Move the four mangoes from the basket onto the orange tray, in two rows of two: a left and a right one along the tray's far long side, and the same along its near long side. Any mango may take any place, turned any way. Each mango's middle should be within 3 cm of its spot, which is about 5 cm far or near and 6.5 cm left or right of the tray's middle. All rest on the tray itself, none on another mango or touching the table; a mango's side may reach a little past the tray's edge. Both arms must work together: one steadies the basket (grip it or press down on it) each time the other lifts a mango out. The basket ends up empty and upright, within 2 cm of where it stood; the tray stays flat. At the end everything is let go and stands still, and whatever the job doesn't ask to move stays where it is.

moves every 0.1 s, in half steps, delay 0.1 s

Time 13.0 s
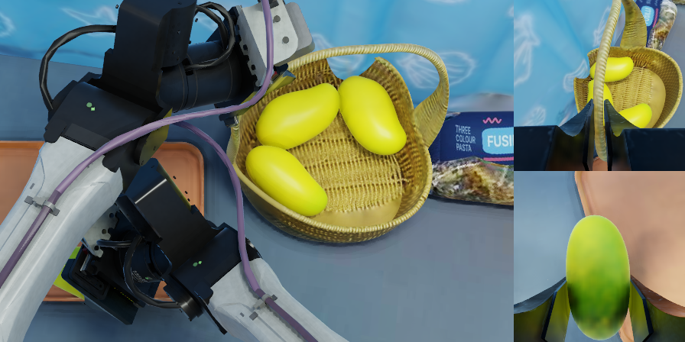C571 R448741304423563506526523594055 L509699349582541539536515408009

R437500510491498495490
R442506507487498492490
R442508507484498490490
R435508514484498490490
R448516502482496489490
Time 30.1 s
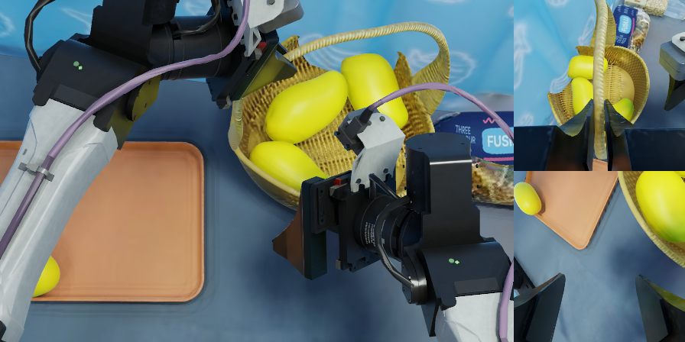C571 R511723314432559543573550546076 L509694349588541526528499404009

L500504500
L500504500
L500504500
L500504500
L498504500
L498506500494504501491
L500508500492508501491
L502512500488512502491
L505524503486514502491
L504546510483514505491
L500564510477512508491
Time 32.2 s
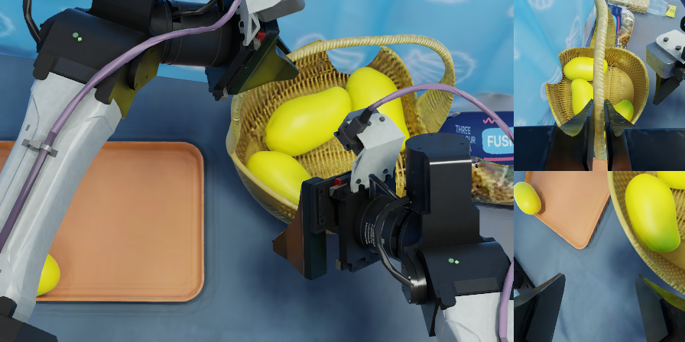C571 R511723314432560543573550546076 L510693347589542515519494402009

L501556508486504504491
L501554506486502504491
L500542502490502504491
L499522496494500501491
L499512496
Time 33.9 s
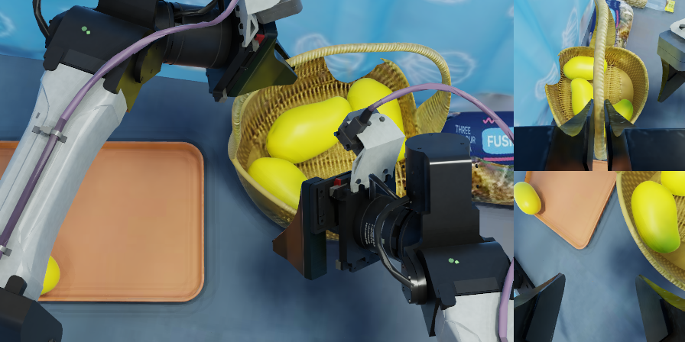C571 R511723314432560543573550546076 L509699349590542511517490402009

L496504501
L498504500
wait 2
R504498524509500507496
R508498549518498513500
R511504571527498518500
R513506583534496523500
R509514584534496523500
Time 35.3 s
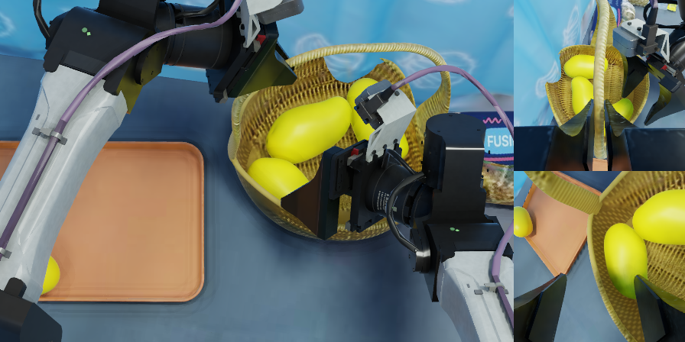C571 R512734330424543548565553555073 L509699349589543512519490402009

R507508531497502509500
R509494529495504509500
R511486529493504507500
R510492527489504506500
R509502517484504504500
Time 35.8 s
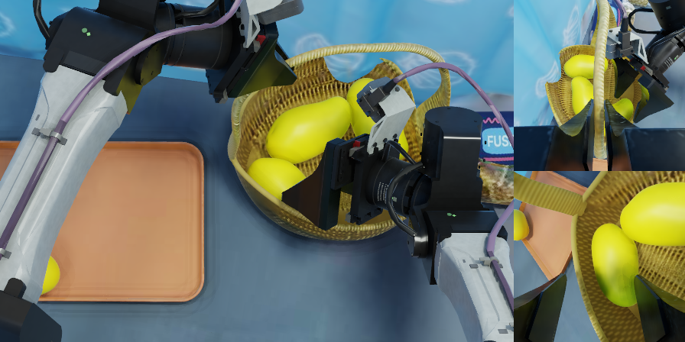C571 R513738334423544547564558550073 L509699349589543512519490402009

R509508509476504504500
R511510504472504504500
R513508506470504503500
R512508500472504502500
R510504496478504503500
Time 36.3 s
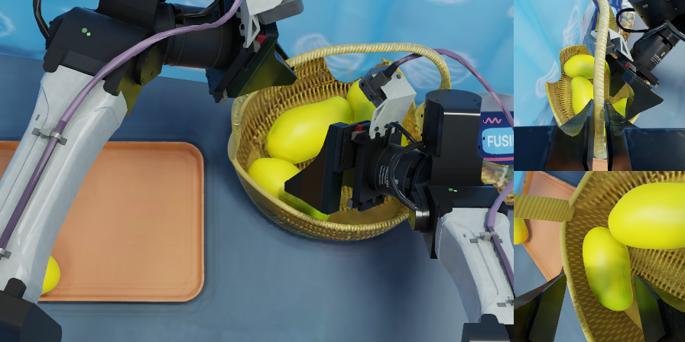C571 R514741336424549543564563543073 L509699349589543512519490402009

R507502495484504502500
R508496497488504504500
R508496501490504504500
R508494501492504503500
R506494501492502503500
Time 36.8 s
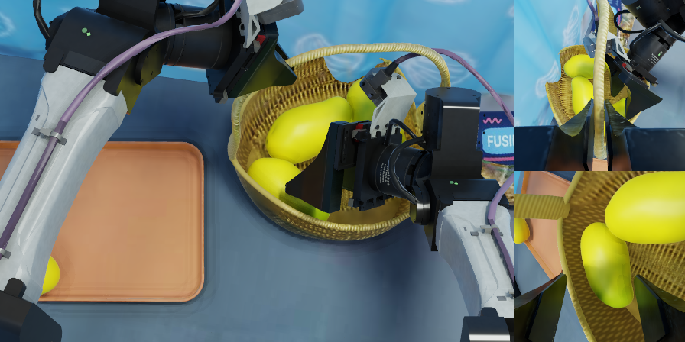C571 R514742336424550541564565539073 L509699349589543513519490402009

R504494501494502503500
R502494502
hold
hold
hold
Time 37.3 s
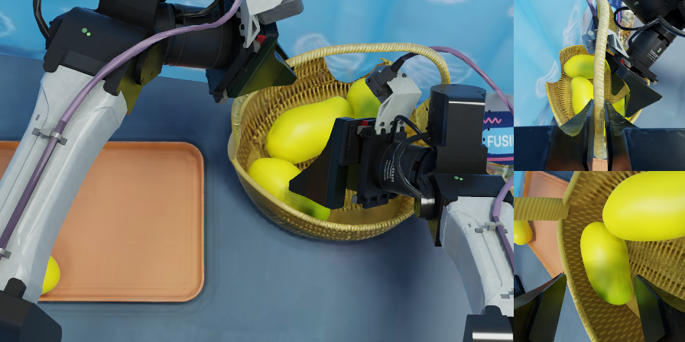C571 R515741336424551540564567537073 L509699349589543513519490402009

hold
hold
R487512508
R478524514502498498500
R476524516
R473520520508500497500
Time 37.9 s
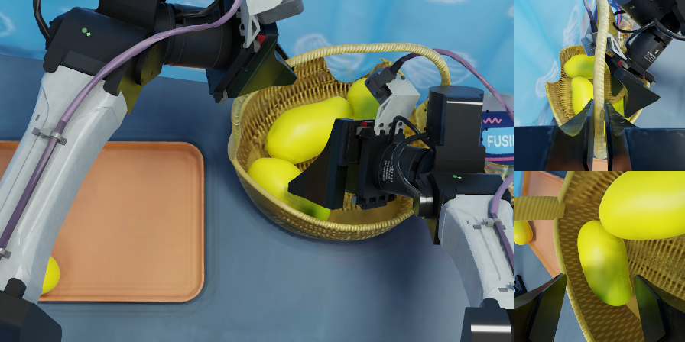C571 R514745336423552538564569534073 L509699349589543513519490402009

R473512524512500496500
R476510526514500496500
R482512525512502496500
R486510524511504494500
R485510523511504494500
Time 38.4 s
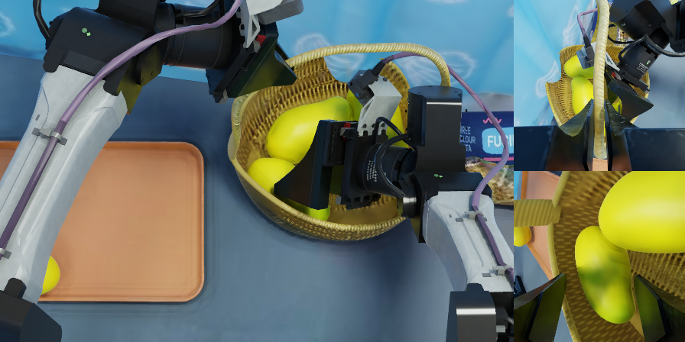C571 R510747337422550537562570535073 L509699349589543513519490402009

R485510523511504494500
R483514523511502494500
R489514520509504495500
R493510517509504493500
R497504517511504492500
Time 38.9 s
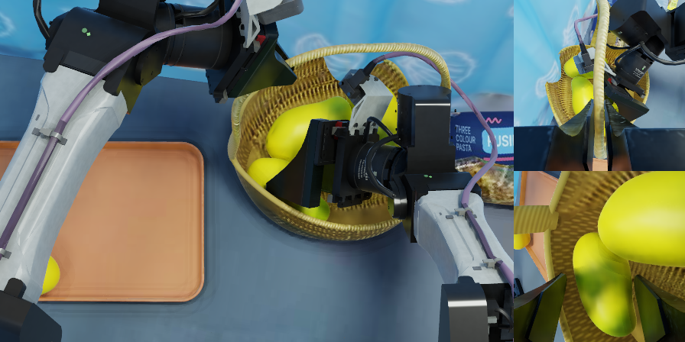C571 R508749338422550537562570535073 L509699349589543513519490402009

R497502517511504492500
R497502517511502494500
R496502515511502494500
R498502512509502495500
R499502508505502495500
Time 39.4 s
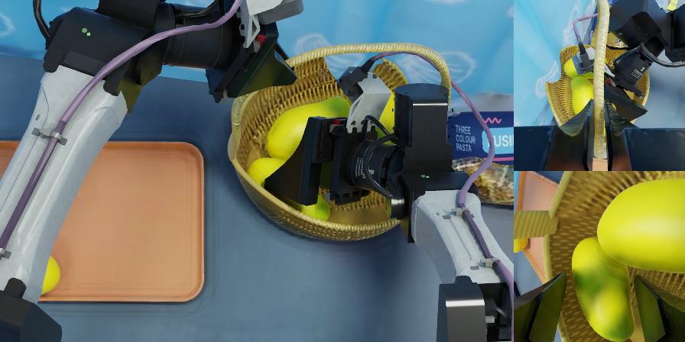C571 R508749339423550540563568537073 L509699349589543513519490402009

R500504502
hold
hold
R501502496
R499502494
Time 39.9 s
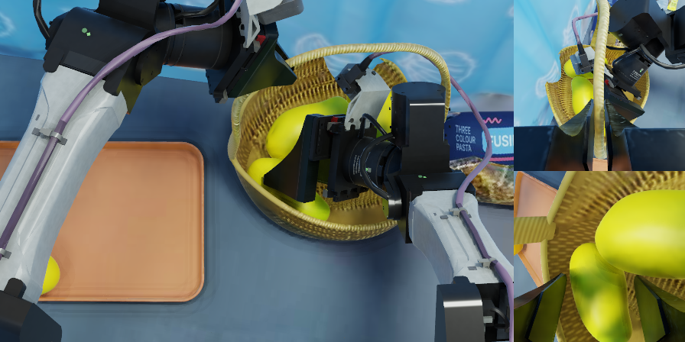C571 R508749340424551541565566537073 L509699349589543513519490402009

R499502494
R499502496
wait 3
R500500498500500500460
R500500498500500500460
R500500498500500500460
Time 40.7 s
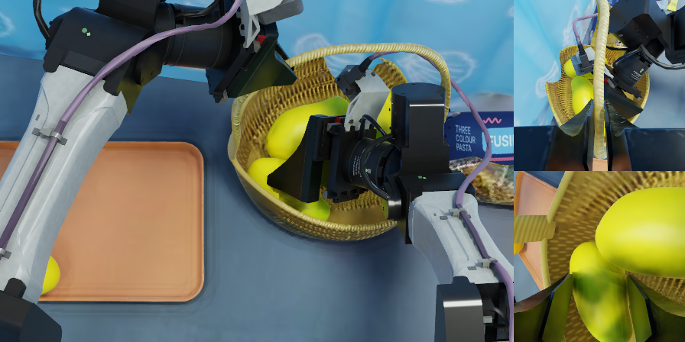C571 R508749340424551541565567537056 L509699349589543513519490402009

R502500498500500500460
R502500498500500500460
R502500498500500500460
R508486497508502499490
R514472496516504500490
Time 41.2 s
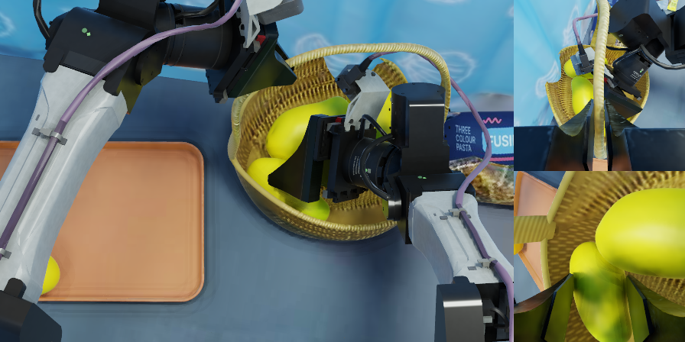C571 R508749340424550541564566538055 L509699349589543513519490402009

R522454499526508498490
R528438500532510497460
R529426502538510498460
R522420501540510500476
R524404510547510501491
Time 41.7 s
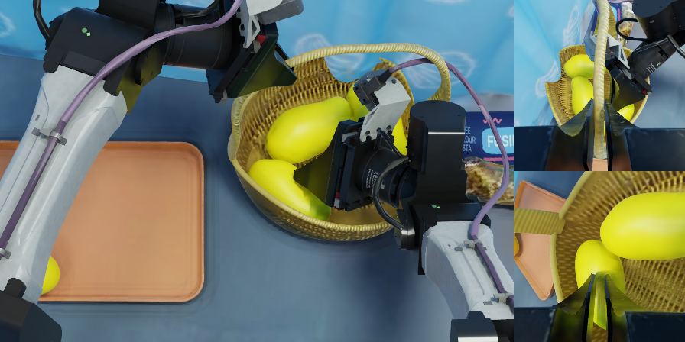C571 R512743337428544553568558544000 L509699349589543512519490402009

R528384522555514500500
R500500500500500500500
R500500500500500500500
R500514500494500501500
R504496501
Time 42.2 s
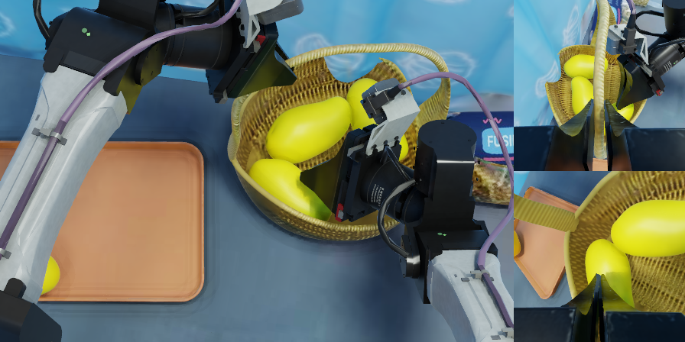C571 R513739336429540558569554548000 L509699349589543512519490402009

R503492504
R503492504
R503490506
R503490506
R502478516512506502540
R502466526523512505540
R503456532531522507540
R504446536540528508540
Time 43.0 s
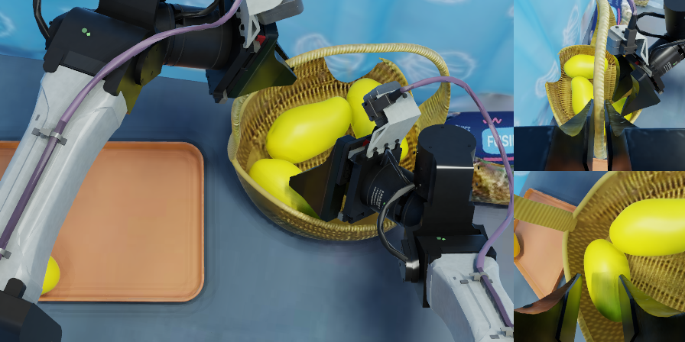C571 R513740336431537562570553547044 L509699349589543512519490402009

R502438542546532507540
R503430548550536507524
R508432553550542507507
R513436555545546505500
R518448554539550506500
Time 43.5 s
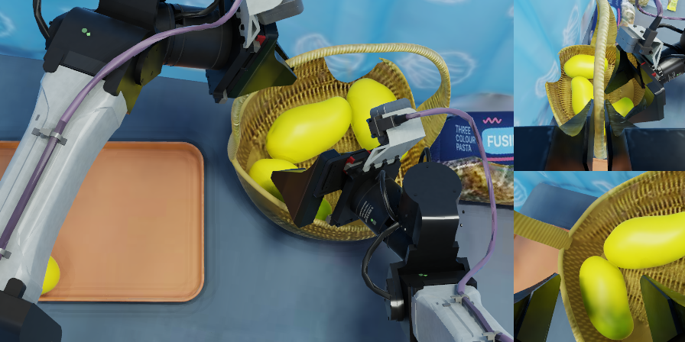C571 R513737340443523579578547543086 L509699349589543512519490402009

R523460555531552505500
R530480550521554505500
R536494547511556504500
R539504541501556504500
R538508537494554503500
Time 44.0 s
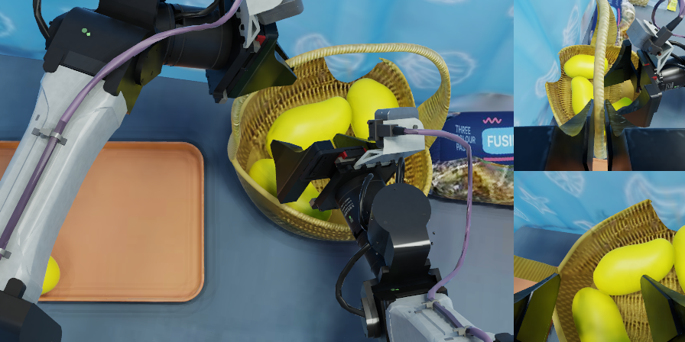C571 R515735346466515593587544524086 L509699349589543512519490402009

R533512533486552502500
R529520532480550501500
R523524529473550498500
R522528523469548497500
R521528515467548495500
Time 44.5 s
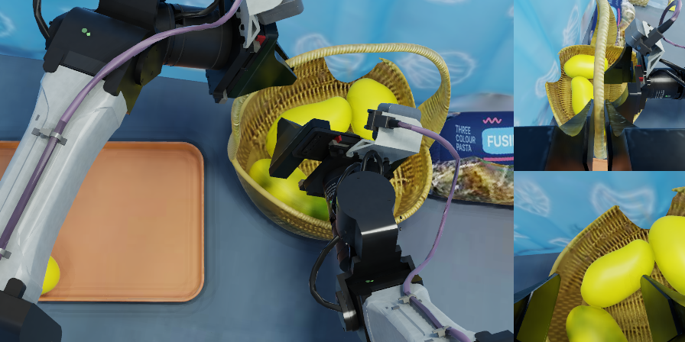C571 R517736351491525596589545497086 L509699349589543512519490402009

R522530509465548493500
R518528501464548491500
R516526496464548491500
R514528488466546489500
R515530479468546489500
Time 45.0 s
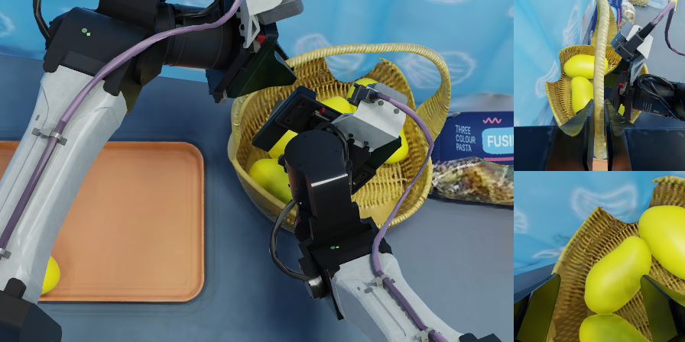C571 R515736354512540591586541470086 L509699349589543512519490402009

R518530475472540488500
R521526479478530489500
R524522486486522490500
R523516492491516491500
R516510498495512493500
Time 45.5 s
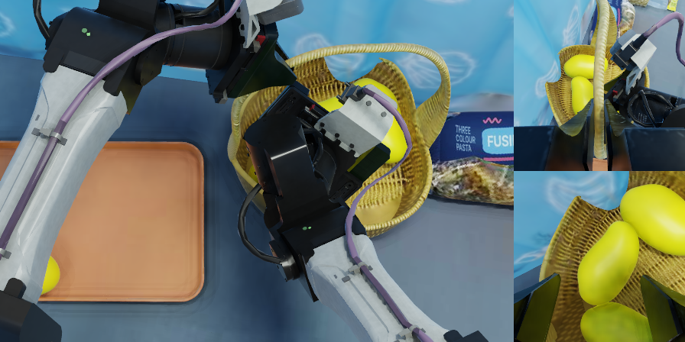C571 R516739351525550583582534454086 L509699349589543512519490402009

R510506500497510494500
R509502505499508494500
R507502503499506494500
R504502501
hold
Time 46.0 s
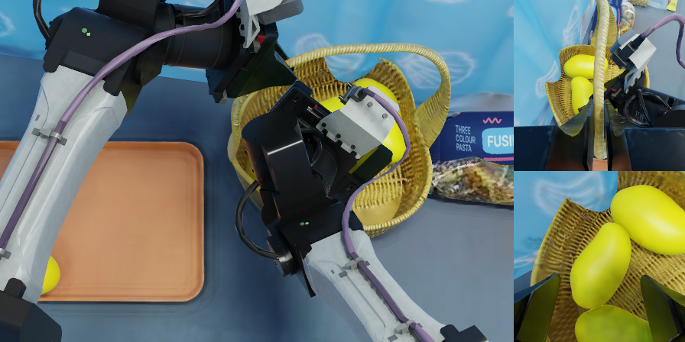C571 R518740351530550581581532451086 L509699349589543512519490402009

hold
hold
hold
hold
R496520513504500499500
R495534523508500497500
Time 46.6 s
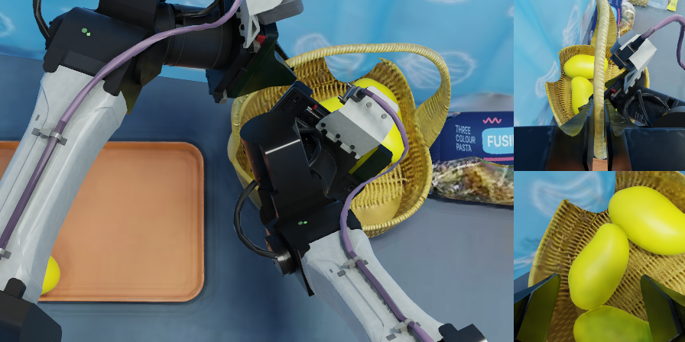C571 R518741351531550581581531450086 L509699349589543512519490402009

R495542531510500496500
R494522527512498498500
R496508527512498498500
R502508524510498496500
R502510526508498497500
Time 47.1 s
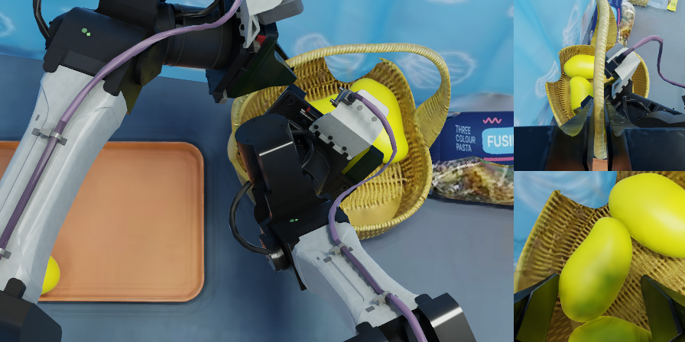C571 R517749355532548582581531450086 L509699349589543512519490402009

R502508524508498497500
R503506522506498499500
R505504521506498499500
R506504523506498499500
R503508522506498499500
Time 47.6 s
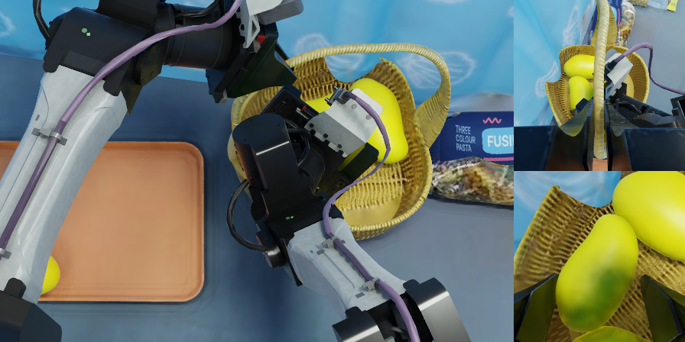C571 R516752357532547582582530451086 L509699349589543512519490402009

R503506518
R504506512
R504506510
R505506507
R503506508
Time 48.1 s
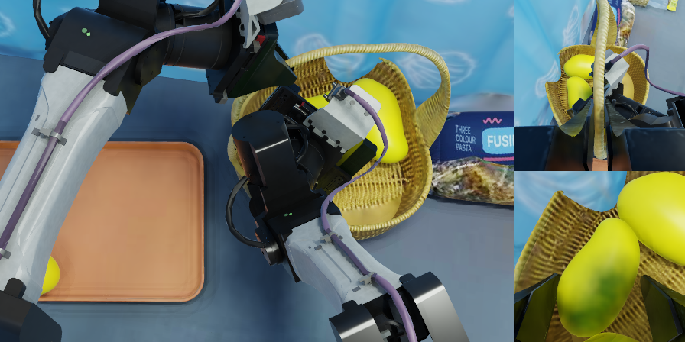C571 R516751358532546583582531451086 L509699349589543512519490402009

R505506507
R503506506
R500506502
R498504498
R498504498
